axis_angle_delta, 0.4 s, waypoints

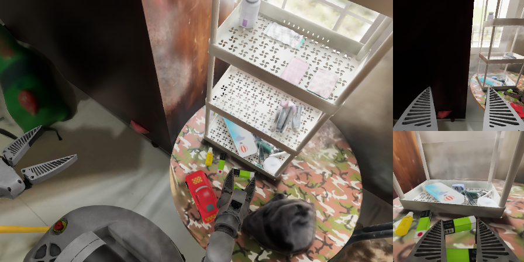R 657 -161 27, 86 22 -46, 23 -97 -3, 71. L 341 255 349, 93 -2 -36, -2 -100 1, 119. Camera 329 -198 1019, 34 25 -90, 59 -81 0

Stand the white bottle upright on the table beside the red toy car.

right position: -0.1 0.4 0.0; rotation: -0.65 -0.07 0.75 0.7; gripper: 9.3
